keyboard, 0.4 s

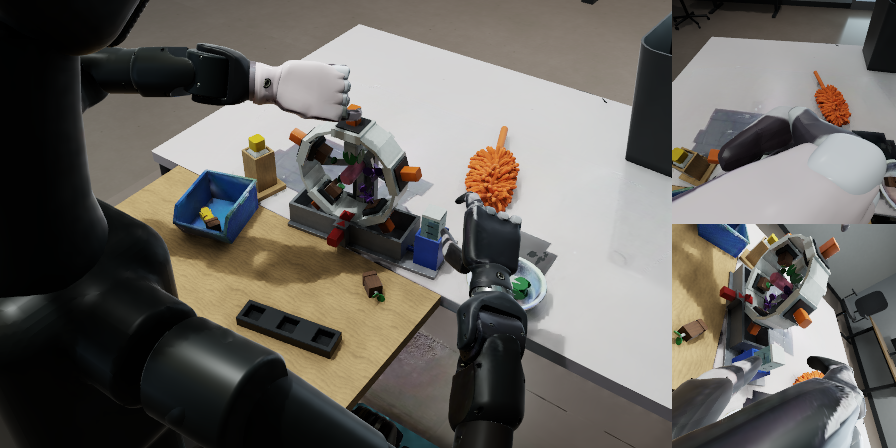R 158 627 735, -41 34 85, 42 -75 51, 40, tips -14 85 168, -12 137 176, -20 99 121, -39 101 117, -57 106 111. L 3 542 901, 41 57 71, 87 0 -50, 40, tips 8 96 165, 7 155 176, 24 114 117, 31 107 108, 55 106 110. Camera 834, -1 65 76, 100 2 0

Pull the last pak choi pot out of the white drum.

R> z4 L> d10 f17 w20 z5
